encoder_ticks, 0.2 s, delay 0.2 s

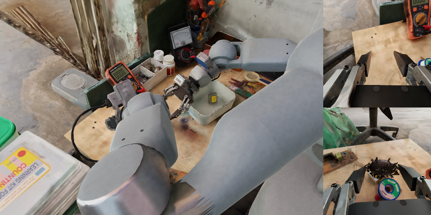R joints -53 73 -1 82 -4 -6 -49, 433 98 93, 24 86 -45, 97 -24 6, 68. L joints 0 -20 72 -110 -89 11 -29, 502 247 151, 65 -18 -74, -27 -96 0, 46. Camera 17 611 864, 42 -52 -75, -78 -62 -1
1440,2877,2039,2985,2005,1980,1496,68,2050,1822,2862,794,1036,2168,1722,46

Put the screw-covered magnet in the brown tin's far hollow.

1438,2877,2038,2987,2007,1980,1496,27,2050,1822,2862,794,1036,2168,1722,47
